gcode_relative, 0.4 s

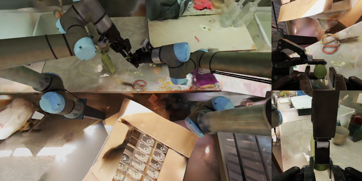R 269 37 266, 32 78 -53, 93 -38 -1, 28. L 275 50 287, -20 -49 -85, 33 79 -53, 42. Camera -120 -24 774, 34 4 -94, 3 -100 -3

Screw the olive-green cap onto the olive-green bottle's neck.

T1 G91 G1 X0.0 Y0.0 Z0.0 A0.0 B0.0 C0.0 S0.4
T2 G91 G1 X-1.2 Y-2.8 Z-3.4 A0.0 B0.0 C0.0 S41.6
